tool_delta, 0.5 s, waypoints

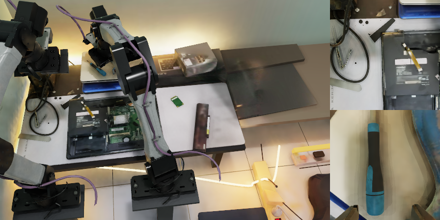R -228 838 824, -27 93 26, 71 1 70, 37. L -332 655 616, -6 89 44, 99 1 11, 90. Camera 952, 0 81 59, 100 0 0

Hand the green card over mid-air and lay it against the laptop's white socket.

R321587429497473513513 L500500500
